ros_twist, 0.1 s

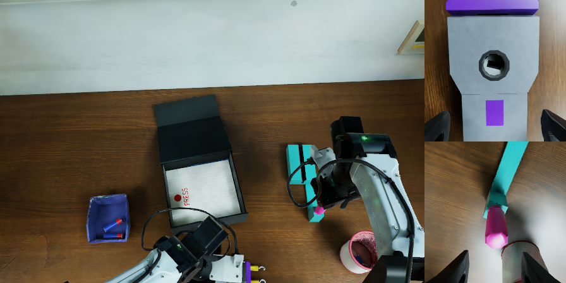R 319 -277 147, -3 -1 -100, 29 -96 0, 40. L 180 -4 40, -4 -33 -94, -100 7 2, 67. Camera 60 -7 941, 47 0 -88, -3 -100 -1

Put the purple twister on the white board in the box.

right_twist: {linear: {x: 0.000, y: 0.000, z: 0.000}, angular: {x: 0.02, y: -0.03, z: 0.00}}
right_gripper: {position: 0.040}
left_twist: {linear: {x: 0.000, y: 0.000, z: 0.000}, angular: {x: 0.00, y: 0.00, z: 0.00}}
left_gripper: {position: 0.066}
